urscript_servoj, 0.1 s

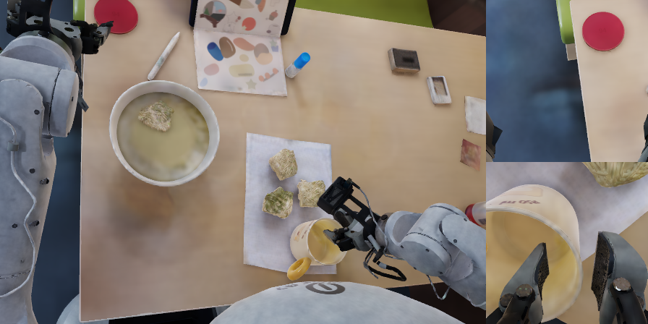R joints -130 -15 99 -136 -37 6 57, 220 -282 69, 20 17 -97, 64 -77 0, 35. L joints 69 -77 -84 -106 73 1 -60, 561 237 216, 82 -13 -56, -15 -99 0, 120. Camera 158 205 836, 24 -35 -90, -9 -94 34
servoj([-2.2725, -0.2597, 1.7279, -2.3705, -0.6494, 0.1061, 1.0032]) # right
rq_move(180) # right
servoj([1.2047, -1.3360, -1.4680, -1.8467, 1.2731, 0.0189, -1.0535]) # left
rq_move(0) # left

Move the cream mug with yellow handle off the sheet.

servoj([-2.2791, -0.2564, 1.7352, -2.3703, -0.6493, 0.1048, 1.0038]) # right
rq_move(255) # right
